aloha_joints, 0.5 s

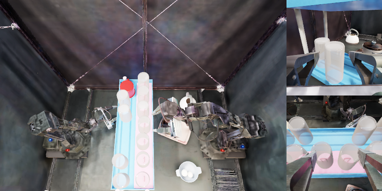R joints -1 -9 -30 2 73 -3, -2 -43 532, -2 82 -58, 100 3 1, 63. L joints 31 -5 77 0 -68 1, 181 175 163, 53 -85 -5, -85 -53 0, 62. Camera -208 -7 1213, 43 2 -90, 1 -100 -1
[0.546, -0.094, 1.347, 0.007, -1.185, 0.021, 0.99, -0.020, -0.151, -0.524, 0.041, 1.276, -0.048, 1.00]

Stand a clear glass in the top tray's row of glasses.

[0.544, -0.011, 1.281, 0.003, -1.209, 0.023, 1.00, -0.020, -0.151, -0.524, 0.041, 1.276, -0.048, 1.00]
